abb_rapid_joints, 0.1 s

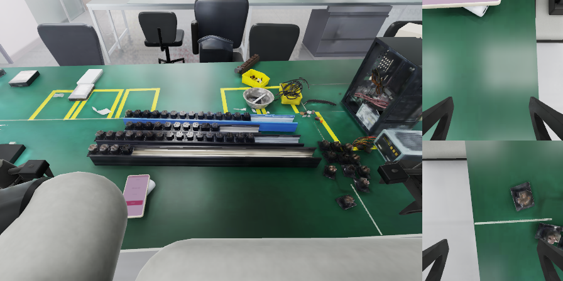R joints -3 113 -27 -114 13 -12 -46, 343 -433 165, 1 18 -98, 100 0 1, 89. L joints 11 86 5 -74 19 -40 -81, 356 510 152, 0 -45 -89, -100 -1 0, 76. Torso joints 698. Base. Camera 62 60 670, 70 0 -72, 0 -100 0
T_ROB_R: MoveAbsJ [-3.3,113.5,-26.9,-114.3,12.7,-11.7,-45.6], vmax, fine, tool0;
T_ROB_R: g_MoveTo 89.0;
T_ROB_L: MoveAbsJ [11.3,85.6,5.2,-74.4,18.5,-39.8,-81.2], vmax, fine, tool0;
T_ROB_L: g_MoveTo 75.6;
Set_torso [697.6];
Set_base [0.0,0.0,0.0];

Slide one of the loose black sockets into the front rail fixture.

T_ROB_L: g_MoveTo 76.1;
Set_base [9.8,1.6,0.0];
